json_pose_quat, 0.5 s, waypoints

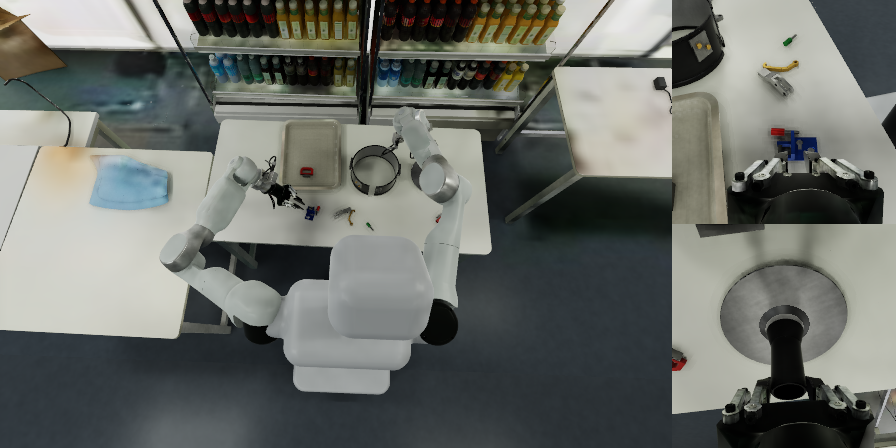R 639 -366 103, -9 -59 -80, 99 -17 1, 40. L 456 185 51, -14 -62 -77, -98 22 0, 20. Camera -42 17 1303, 32 2 -95, 3 -100 -1
{"right": {"position": [0.639, -0.366, 0.103], "rotation": [0.208, 0.726, 0.611, -0.238], "gripper": 0.040}, "left": {"position": [0.456, 0.185, 0.051], "rotation": [0.264, 0.589, -0.734, 0.213], "gripper": 0.020}}

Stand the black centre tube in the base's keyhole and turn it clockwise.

{"right": {"position": [0.637, -0.365, 0.097], "rotation": [0.205, 0.724, 0.613, -0.239], "gripper": 0.000}, "left": {"rotation": [0.263, 0.589, -0.734, 0.213], "gripper": 0.019}}
